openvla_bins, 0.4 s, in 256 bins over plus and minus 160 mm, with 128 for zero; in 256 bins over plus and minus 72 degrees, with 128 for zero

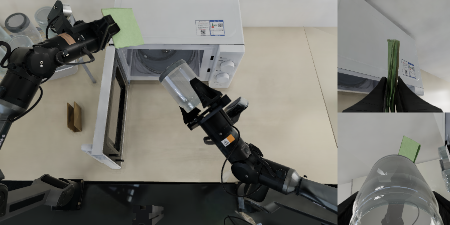R 48 -50 565, -62 -78 9, -37 39 84, 74. L -141 -210 590, 53 -51 67, 67 -23 -71, 8. Camera 866, -2 -38 -93

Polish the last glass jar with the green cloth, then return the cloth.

128 128 128 128 128 128 83 92 132 120 125 117 129 0
